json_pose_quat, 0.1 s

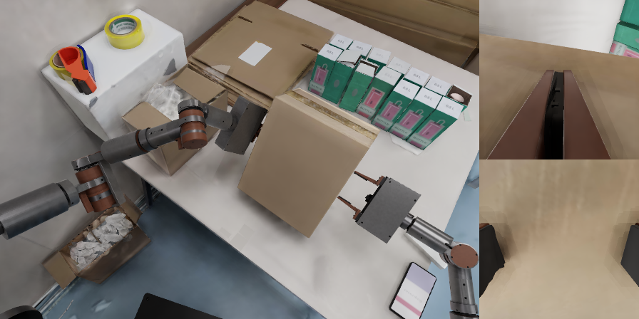R 534 -347 948, 41 90 -12, -80 30 -51, 72. L 634 -79 946, 43 -55 -72, 73 -27 63, 0. Camera 133 -151 1678, 47 14 -87, 29 -96 1
{"right": {"position": [0.534, -0.347, 0.948], "rotation": [0.633, -0.559, 0.499, 0.194], "gripper": 0.072}, "left": {"position": [0.634, -0.079, 0.946], "rotation": [0.373, 0.794, 0.477, 0.044], "gripper": 0.000}}

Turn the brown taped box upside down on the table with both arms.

{"right": {"position": [0.535, -0.346, 0.939], "rotation": [0.547, -0.489, 0.607, 0.304]}, "left": {"position": [0.633, -0.080, 0.936], "rotation": [0.374, 0.795, 0.476, 0.043]}}
